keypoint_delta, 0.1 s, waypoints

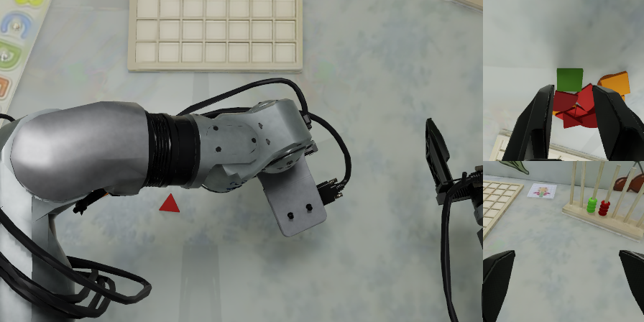R 241 576 117, -16 32 94, 99 1 17, 82. L 26 647 87, -1 100 0, -91 -1 -41, 30. Camera 686, 0 99 13, 100 0 0

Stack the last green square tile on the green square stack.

R501500500499501499499501499 L500504501504500504496499500
